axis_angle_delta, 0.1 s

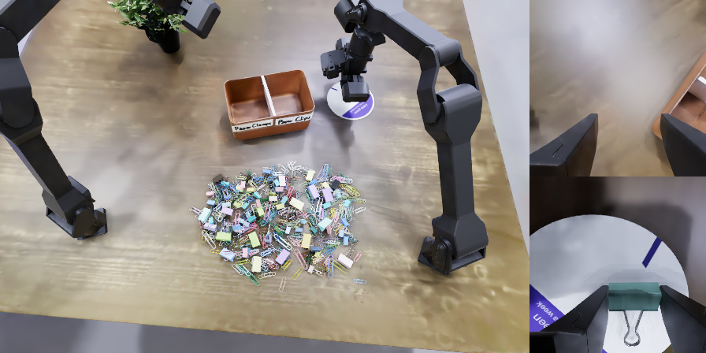R 436 -195 26, 1 1 -100, 99 11 1, 29. L 404 167 248, 43 -31 -85, -59 -81 0, 38. Camera -108 -23 678, 37 4 -93, 9 -100 0

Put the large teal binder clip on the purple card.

right position: 0.0 -0.1 -0.2; rotation: -0.67 0.26 -0.69 0.5; gripper: 4.1
left position: 0.0 0.0 0.0; rotation: 0.31 0.94 -0.15 0.1; gripper: 3.9
